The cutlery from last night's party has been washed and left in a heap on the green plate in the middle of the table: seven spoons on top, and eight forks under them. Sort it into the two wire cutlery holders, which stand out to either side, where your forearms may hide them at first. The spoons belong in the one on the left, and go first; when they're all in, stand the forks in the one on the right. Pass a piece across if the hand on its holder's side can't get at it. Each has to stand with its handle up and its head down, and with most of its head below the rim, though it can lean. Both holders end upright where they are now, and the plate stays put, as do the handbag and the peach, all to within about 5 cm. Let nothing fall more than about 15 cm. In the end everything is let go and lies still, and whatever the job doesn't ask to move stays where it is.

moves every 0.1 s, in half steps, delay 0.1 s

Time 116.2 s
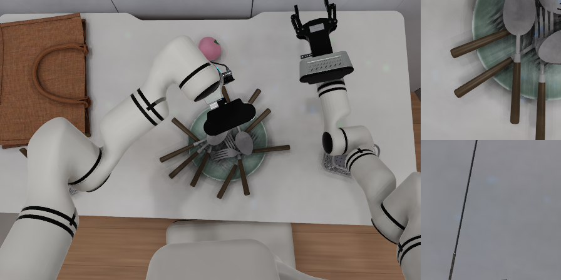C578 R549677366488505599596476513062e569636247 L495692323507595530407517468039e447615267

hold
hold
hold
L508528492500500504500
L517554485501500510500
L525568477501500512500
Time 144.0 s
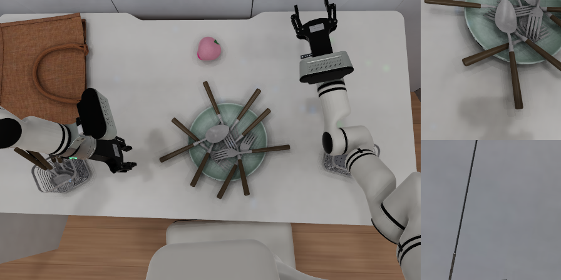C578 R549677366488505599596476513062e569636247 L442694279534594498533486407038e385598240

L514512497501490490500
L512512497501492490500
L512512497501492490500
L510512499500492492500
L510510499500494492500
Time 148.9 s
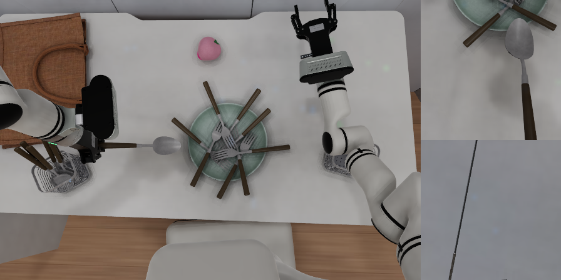C578 R549677366488505599596476513062e569636247 L431668282496600499507499400014e391578253

L442426499498520532500
L444426501500518532500
L442426501498520532500
L442428501498520532500
L444432501498518532500
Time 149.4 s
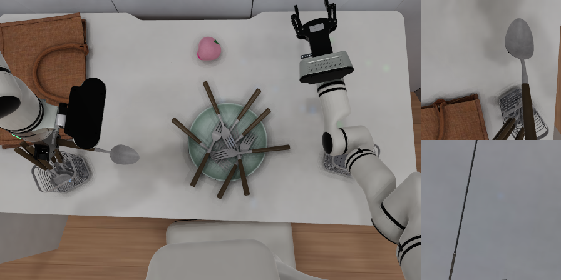C578 R549677366488505599596476513062e569636247 L416649281467595500489496401014e397566256

L444434501498520534500
L444440503500520534500
L442444505500520534500
L442452503498518534500e518464497
L442458503498518534500e518464497
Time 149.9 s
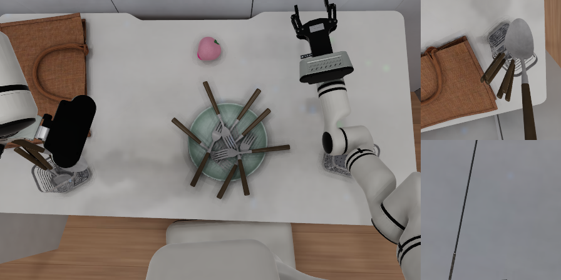C578 R549677366488505599596476513062e569636247 L401634281441580506474489404014e401560258

L446472507498518532500
L448486505498516532500
L464526502499512522500
L478558501499508514500e519524525
L490546499498504506500e517506517
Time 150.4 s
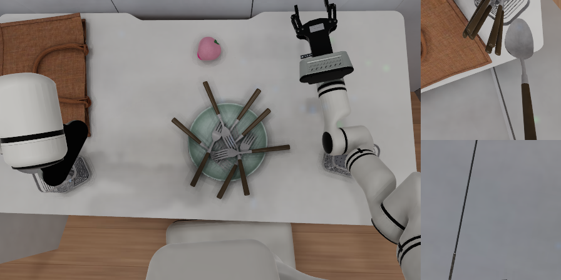C578 R549677366488505599596476513062e569636247 L388633282424563514466481408014e405559260

L500542502
L502560504
L500576498
L498546496
L500544496
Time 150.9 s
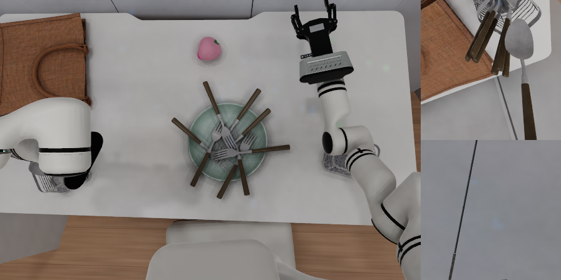C578 R549677366488505599596476513062e569636247 L388647282423562515465480409014e408568266

L502562498
L502572494e499576510
L502570494e496580506
L505570490
L504562492
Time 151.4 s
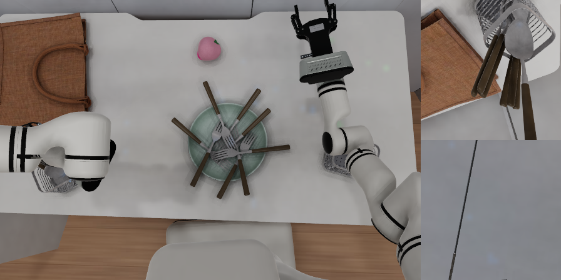C578 R549677366488505599596476513062e569636247 L389662282423562516465480409014e408582268

L502552494
L500542496e495552490
L500536498e491552487
L498520496500498500514
L500506498498500500513
